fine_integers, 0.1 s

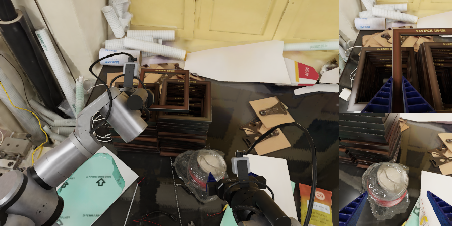R 439 -216 196, 80 14 -59, 15 -99 -3, 103. L 669 72 295, 79 -3 -61, -4 -100 0, 17. Camera 117 -40 957, 58 1 -81, 2 -100 0
43856,-21603,19600,-27123,-1935,-13790,10340,66913,7202,29524,28028,-511,13739,1720

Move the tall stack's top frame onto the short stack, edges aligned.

43856,-21603,19600,-27123,-1935,-13790,10340,67073,9883,29414,28027,-480,13724,312
